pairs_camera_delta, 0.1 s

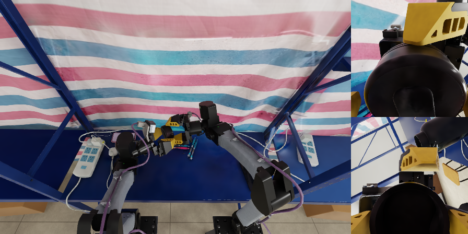R -23 62 703, -98 16 12, 20 86 47, 68. L -36 80 708, 87 -36 35, 46 32 -82, 93. Camera 876, 3 -62 -78

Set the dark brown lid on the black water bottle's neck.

R: grip=-11 | L: position x=-1 y=-9 z=-6 rotation rx=+2.0 ry=-0.4 rz=-0.4
